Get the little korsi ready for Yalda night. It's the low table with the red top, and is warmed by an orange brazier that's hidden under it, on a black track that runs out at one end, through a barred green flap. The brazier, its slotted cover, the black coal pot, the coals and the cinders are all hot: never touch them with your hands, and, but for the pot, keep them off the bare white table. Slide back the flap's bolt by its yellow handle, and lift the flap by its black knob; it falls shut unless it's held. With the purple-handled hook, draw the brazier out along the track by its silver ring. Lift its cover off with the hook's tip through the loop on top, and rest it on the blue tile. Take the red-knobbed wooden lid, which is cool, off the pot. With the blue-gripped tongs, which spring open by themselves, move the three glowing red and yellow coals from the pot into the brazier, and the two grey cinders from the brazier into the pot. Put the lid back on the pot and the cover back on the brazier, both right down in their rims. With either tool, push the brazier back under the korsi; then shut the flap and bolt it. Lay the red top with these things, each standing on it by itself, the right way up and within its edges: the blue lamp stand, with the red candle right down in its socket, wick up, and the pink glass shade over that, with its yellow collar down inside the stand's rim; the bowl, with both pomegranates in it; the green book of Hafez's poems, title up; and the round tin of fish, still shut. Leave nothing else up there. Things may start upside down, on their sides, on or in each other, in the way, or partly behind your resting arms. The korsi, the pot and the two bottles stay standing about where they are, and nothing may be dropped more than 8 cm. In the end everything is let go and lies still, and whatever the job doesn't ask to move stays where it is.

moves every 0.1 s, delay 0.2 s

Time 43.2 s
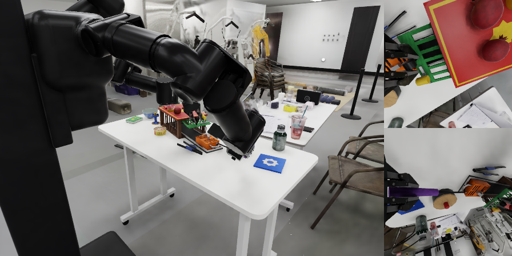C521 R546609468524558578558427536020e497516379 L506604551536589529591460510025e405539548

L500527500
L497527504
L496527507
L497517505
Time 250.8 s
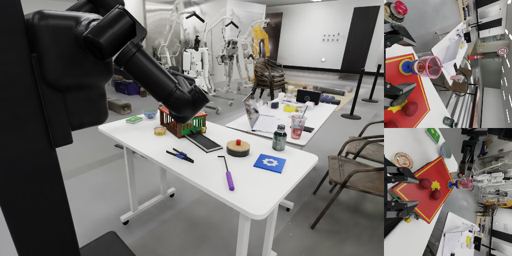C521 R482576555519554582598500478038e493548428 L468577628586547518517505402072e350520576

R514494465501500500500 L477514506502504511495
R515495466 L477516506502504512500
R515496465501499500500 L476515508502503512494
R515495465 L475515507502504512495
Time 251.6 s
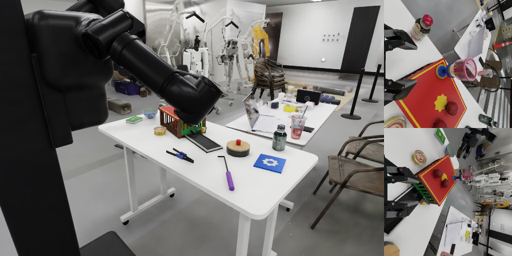C521 R493571528518551584598500479038e498535398 L450589632569572512502515401060e348514577

R513496467 L472517508502504513494
R513496468500499499500 L469520508503504515495
R508498478 L479514505502503511500e502503500
R506500485 L480514505502504511494e503504500
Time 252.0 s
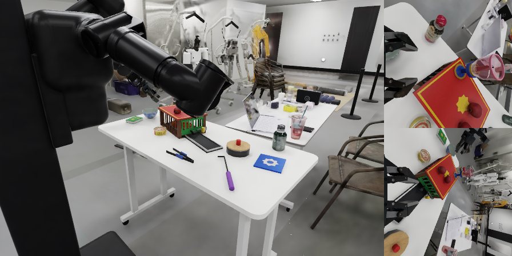C521 R498569516518550585598500480038e499525387 L439596635555583512493519402054e349514578

R503498488 L475518506502505513495
R503499491 L479515505501503510500
R501500495 L480513505501502510494
L479514505502503511495
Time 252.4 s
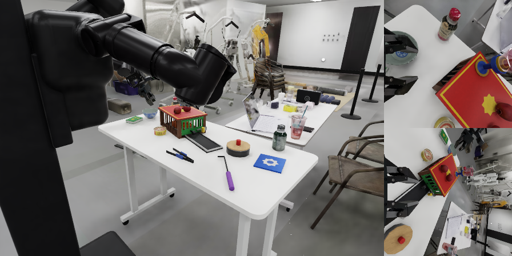C521 R499568512518550584598499480038e498520383 L431601637544589511485519403050e350514578

Re497503498 L480514505502504511500
Re497503498 L487509503501502506500
R498500500 L490507503501501505500
L489507503501502506500
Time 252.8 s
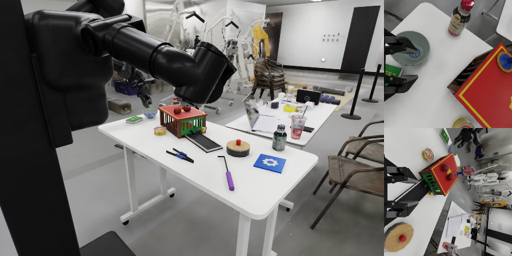C521 R499569512518551584598499480038e498519382 L424606639532594512478519404046e352514578

L489507502501502505500
L491506502501501504500
L492506502501501504500
L494504501
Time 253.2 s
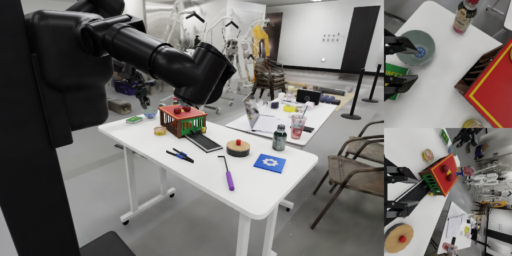C521 R499568512518550585598499480038e498520382 L421608640527595512475519405046e353514578

L495503501500501503495
L493504502500501503495
L493504502501501503500
L495503501
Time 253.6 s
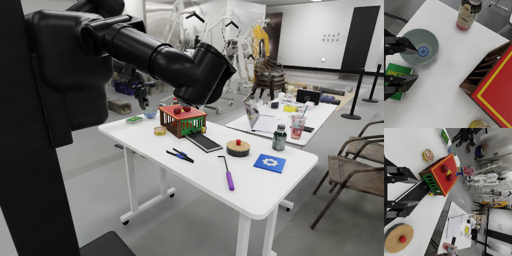C521 R499568512517551584598500480038e498520382 L419610641523596513472519406042e354515578

L498502499
hold
hold
hold
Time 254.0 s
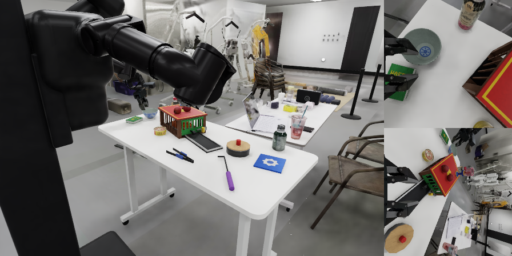C521 R499568512517551584598499480038e498520382 L418610640522597513472519406041e355515578

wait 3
L500504501
L501509502
L503517502
L505523503
L505523502
L504521502
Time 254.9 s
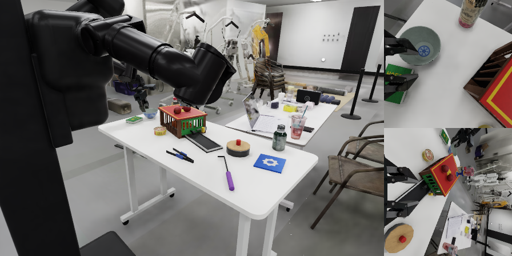C521 R499568512517551584598499480038e498520382 L419617642522597513471519406041e359519577

L503515502
L502510501
L501504500500499500460
L501501499499499500460
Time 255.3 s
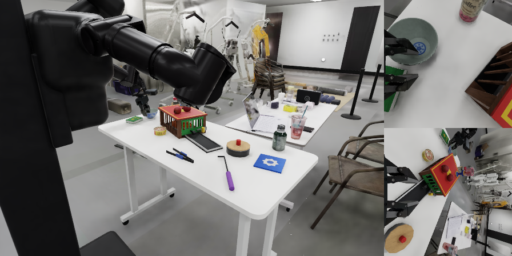C521 R499568512517551584598499480038e498520382 L420622642521597513472519406035e364523576

L501500500499500499472
L501500500500500499491
L501500499500500500493
L501500499500500500493
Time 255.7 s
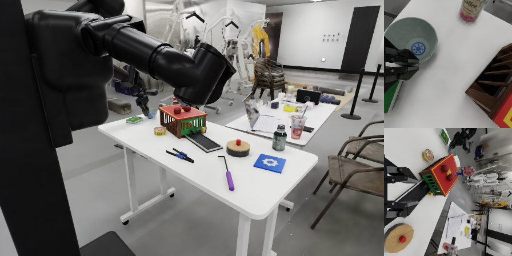C521 R499568512517551584598499480039e498520382 L420622643522597513472519406008e365523575

L500500499499500500493
L500497500
L500493500
L501486500
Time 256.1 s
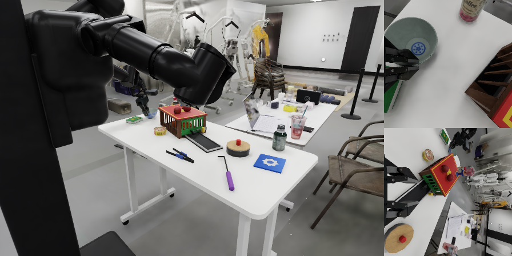C521 R499568512517551584598499480039e498520382 L420622642522597512472518406008e364522576

L500480502
L500482502
L500486503
L500493502
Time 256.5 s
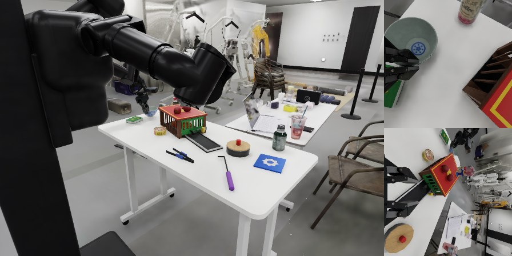C521 R499568512517551584598499480039e498520382 L421617642522597512472518406008e362520577

L500497502
L499499502
L499499502
L499499502
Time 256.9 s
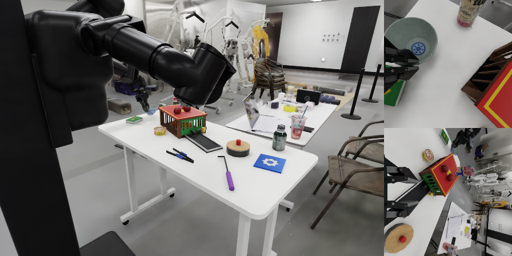C521 R499568512517551584598499480039e498520382 L420615642522597512472518406008e361518577

L499499501
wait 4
L503495497
L506490494
L513478488500502500493
L517470483500503500493
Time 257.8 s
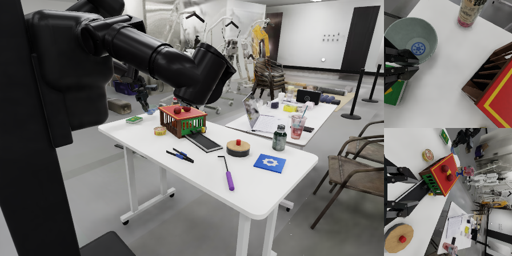C521 R499568512517551584598499480039e498520382 L421614641521597512472518406008e359516578

L523461478500504499493
L525457476500505499493
L528458473500505500493
L529460472500505500493
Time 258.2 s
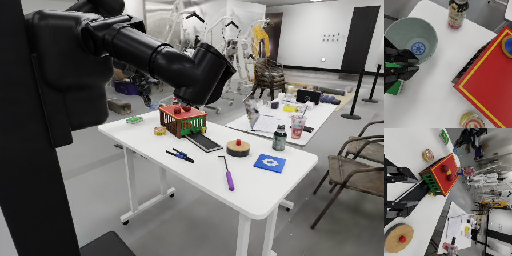C521 R499568512517551584598499480039e498520382 L428600633521597511468518407008e356510579

L532465468500505500493
L534469466500505500493
L534476467500506500493e513497501
L530480471500505500493e513500500
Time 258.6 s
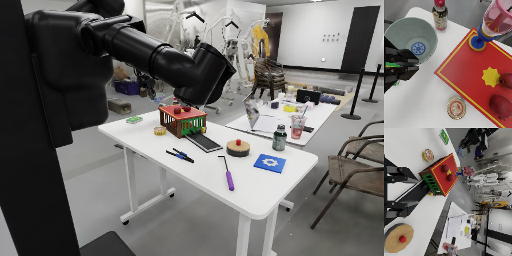C521 R499568512517551584598499480039e498520382 L439587621520597510462518409008e357505580

L525485474499504499493
L526490472499505500493
L527493472500504500493
L526495472500504500493
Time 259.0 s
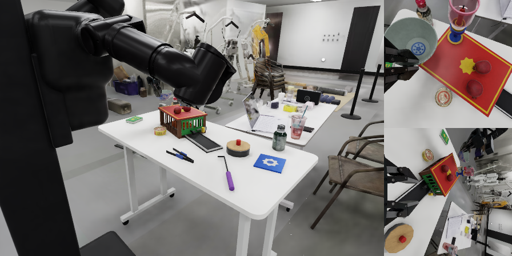C521 R499568512517551584598499480039e498520382 L449581610520597509457517411008e363504580

L525501474499504500493
L524506475499504500493
L522508476500504500493
L512505486
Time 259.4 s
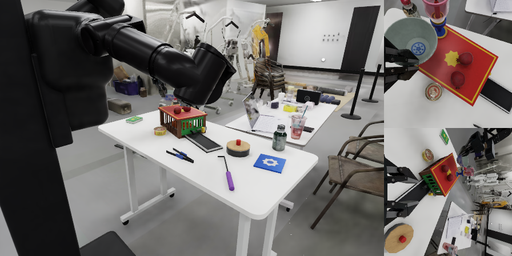C521 R499568512517551584598499480039e498520382 L458581600521598508452517414008e370504579

L509507489
L509510490499501500493
L510512488
L508509491
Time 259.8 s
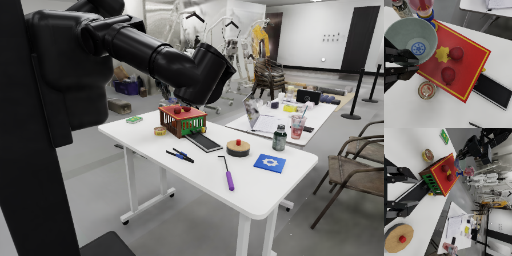C521 R499568512517551584598499480039e498520382 L463584594520598508450517415008e375506578

L505505494
L503505497
L502506498
L502508497
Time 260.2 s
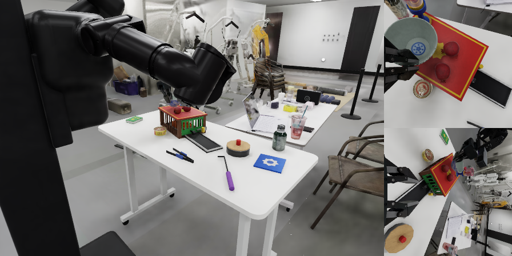C521 R499568512517551584598499480039e498520382 L464587593520598507450517415008e377508577

L503508497500501500493
L502505498
L502504498
L501504499
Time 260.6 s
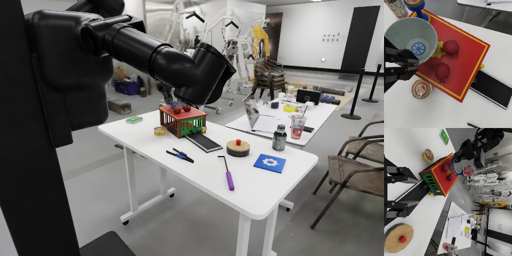C521 R499568512517551584598499480039e498520382 L465589592520598507449517415008e377509577

L501504499499501500533
L501502499499501500533
L500501499500500500526
L500501499500500500509
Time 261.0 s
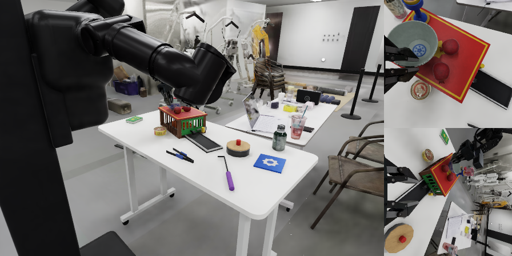C521 R499568512517551584598499480039e498520382 L465590592521598507449517416032e378510577

L500501498
L500501498
L500501498
hold
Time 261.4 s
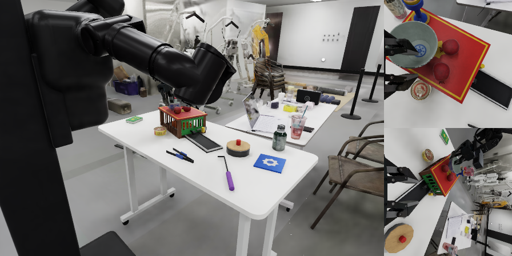C521 R499568512517551584598499480039e498520382 L465590592521598507449517416040e377509577

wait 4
L499496499
L498491499
L497482500
L496476501500501500500
L498476500501505500500
L499479500501508501500
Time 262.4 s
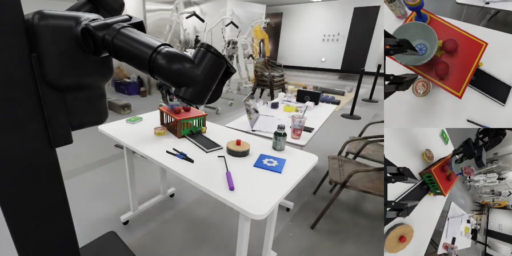C521 R499568512517551584598499480039e498520382 L464583591520598506447516417040e376506578

L502489498501513502506
L505496498501516502506
L505504498501517503508
L506505498501518503506
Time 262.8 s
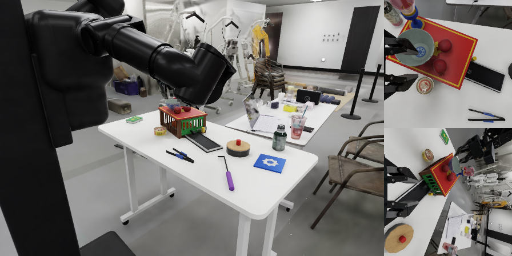C521 R499568512517551584598499480039e498520382 L465579589519598502433515427045e376502578

L507506498501518503508
L507506498502518503505
L507506498501519503507
L507506498501519503505
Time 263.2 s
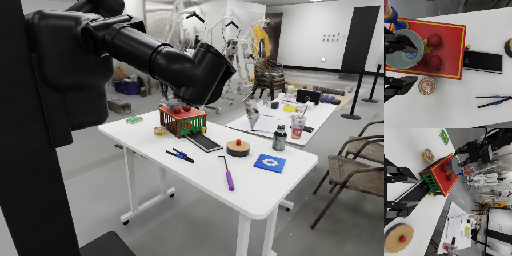C521 R499568512517551584598499480039e498520382 L469581586516599499416513448053e379501578

L508506499501518502507
L508506497501518502505
L504504500501510502500
L503504500501508502505
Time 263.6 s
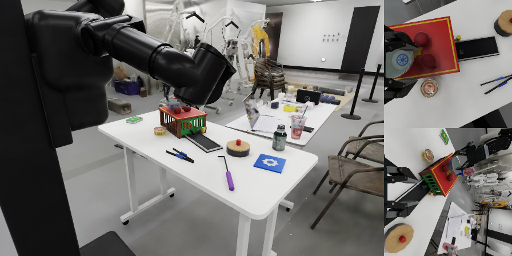C521 R499568512517551584598499480039e498520382 L472583584512599495404511474060e383501576

L504504499501511502505
L504505499500512502500e510508496
L504505500500511502500e510508495
L505504499500511501500
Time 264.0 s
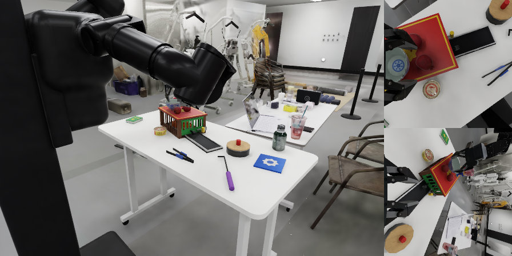C521 R499568512517551584598499480039e498520382 L474584583509599494401508488065e388502575

L504502499501507501500
L502502501501504501500
L501503500501505501500
L500502501500503501500
